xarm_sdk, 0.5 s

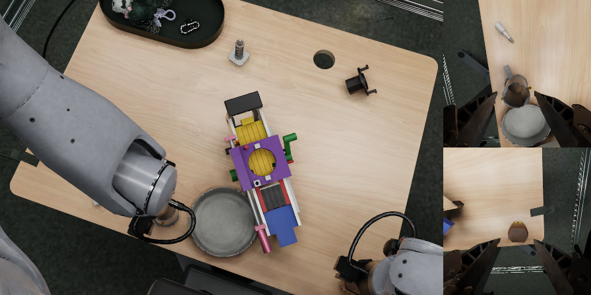R 177 -213 79, -1 0 -100, -13 -99 0, 60. L 188 178 71, 0 1 -100, 100 -7 0, 66. Camera 93 23 937, 27 9 -96, 33 -95 0
right.set_servo_cartesian([176.7, -213.3, 78.5, -179.9, 0.6, -7.5])
right.set_gripper_position(648)
left.set_servo_cartesian([188.4, 178.2, 70.9, -179.8, -0.6, 86.1])
left.set_gripper_position(716)

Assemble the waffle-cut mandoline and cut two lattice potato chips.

right.set_servo_cartesian([176.5, -213.2, 78.7, -179.9, 0.6, -7.5])
right.set_gripper_position(657)
left.set_servo_cartesian([188.3, 176.8, 58.0, -180.0, -0.3, 86.2])
left.set_gripper_position(730)
